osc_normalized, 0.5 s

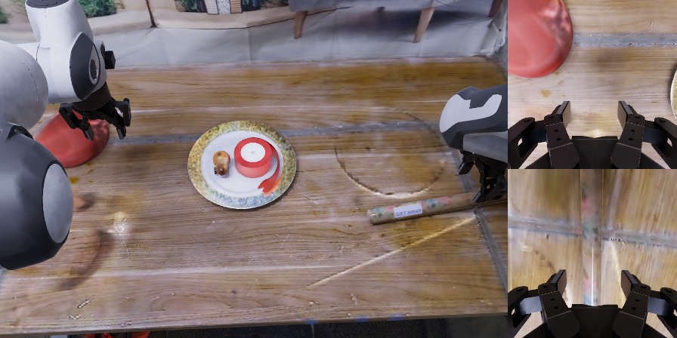R 531 -489 94, -1 0 -100, -99 -11 1, 64. L 677 278 141, 0 0 -100, 0 -100 0, 56. Camera 33 0 899, 57 -4 -82, -6 -100 0

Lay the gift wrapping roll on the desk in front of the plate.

[0.009, -0.006, -0.173, 0.001, -0.009, 0.011, -0.51, 0.000, 0.000, 0.000, 0.000, 0.000, 0.000, -0.31]
